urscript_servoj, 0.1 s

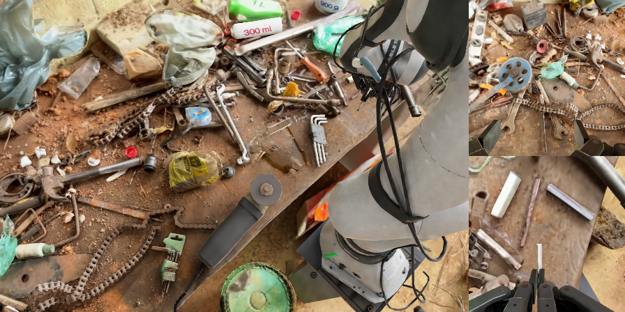R joints -38 8 -16 -152 8 161 13, 238 -672 72, 2 -1 -100, -97 -24 -2, 6. L joints 9 -63 5 -164 -2 127 10, 345 384 396, 46 0 -89, 4 -100 2, 89. Camera 69 9 970, 30 -28 -91, -68 -73 0
servoj([-0.6700, 0.1363, -0.2862, -2.6593, 0.1456, 2.8052, 0.2305]) # right
rq_move(238) # right
servoj([0.1535, -1.1060, 0.0807, -2.8568, -0.0347, 2.2219, 0.1687]) # left
rq_move(1) # left

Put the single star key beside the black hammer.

servoj([-0.6937, 0.2525, -0.2792, -2.5678, 0.2002, 2.7947, 0.2295]) # right
rq_move(254) # right
